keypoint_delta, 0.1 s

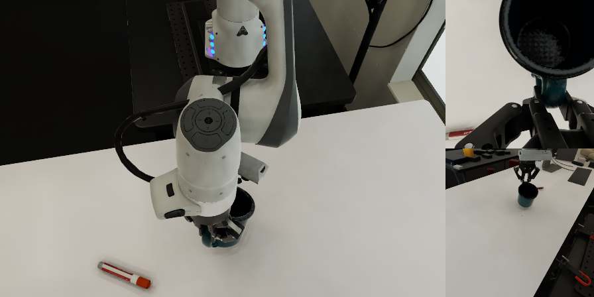R -26 709 289, -2 100 -2, 85 1 -53, 23. Camera 816, 0 82 57, 100 0 0

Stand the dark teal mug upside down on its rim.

R531473552492495455450494475
